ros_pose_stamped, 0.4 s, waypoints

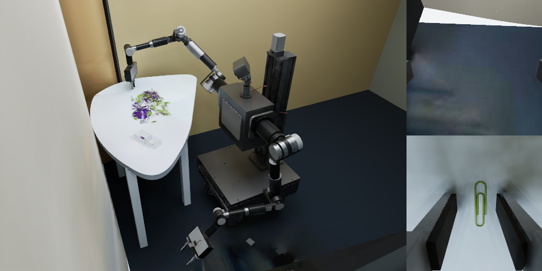R 556 -734 12, 1 0 -100, -53 -85 0, 25. L 634 398 -470, 73 -1 -68, 0 -100 2, 82. Base. Head -31 33. Camera 954 1304 1114, -34 -72 -61, -90 43 0
right_pose: {position: {x: 0.5559, y: -0.7340, z: 0.0122}, orientation: {x: 0.962, y: -0.274, z: 0.006, w: 0.001}}
right_gripper: {position: 0.0252}
left_pose: {position: {x: 0.6335, y: 0.3981, z: -0.4697}, orientation: {x: 0.917, y: 0.006, z: 0.398, w: 0.010}}
left_gripper: {position: 0.0819}
base: {forward: 0.0000, left: 0.0000, turn_left: 0.000}
head: {pan: -0.538, tilt: 0.575}

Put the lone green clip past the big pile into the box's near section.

right_pose: {position: {x: 0.5558, y: -0.7341, z: 0.0122}, orientation: {x: 0.962, y: -0.275, z: 0.006, w: 0.001}}
right_gripper: {position: 0.0016}
